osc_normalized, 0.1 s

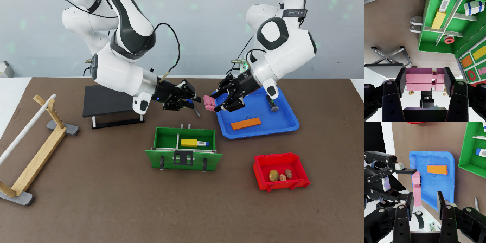R 486 29 220, -10 83 -55, 1 -55 -84, 37. L 473 104 202, 8 -74 -67, 99 12 0, 55. Camera 1034 -25 847, -60 1 -80, 1 100 1

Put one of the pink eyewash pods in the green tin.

[-0.007, 0.045, -0.023, 0.000, 0.000, 0.000, 0.14, -0.001, 0.001, -0.002, 0.000, 0.000, 0.000, 0.65]
